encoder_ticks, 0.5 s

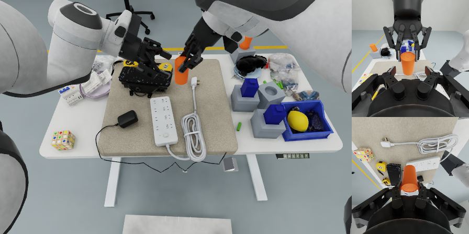R joints 15 4 -1 -105 33 114 46, 568 7 283, 0 51 -86, -100 0 0, 45. L joints -12 4 13 -115 -63 103 71, 560 54 274, 0 -86 -51, -100 0 1, 85. Camera 92 13 691, 54 2 -84, 4 -100 0
2220,2098,2040,849,2427,3345,2577,45,1911,2097,2195,739,1327,3223,2855,85

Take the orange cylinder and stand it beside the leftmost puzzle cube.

2217,2082,2039,844,2410,3333,2590,5,1907,2106,2201,745,1321,3215,2862,85
